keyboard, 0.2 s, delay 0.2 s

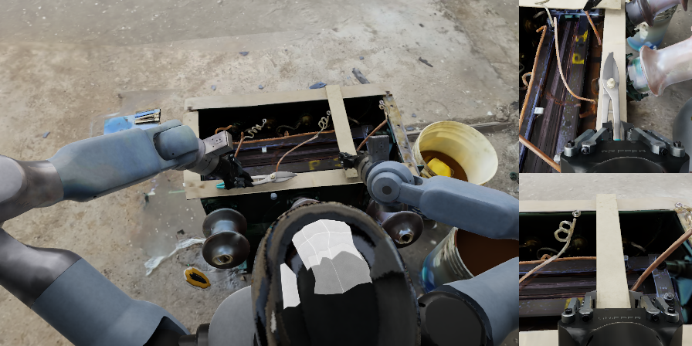R 261 876 579, -6 70 71, 100 0 8, 46. L -22 869 476, 53 84 14, 16 7 -99, 13. Camera 1545, 0 86 50, 100 0 0

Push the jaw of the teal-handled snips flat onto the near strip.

R> f2 x46 L> d1 f3 x13
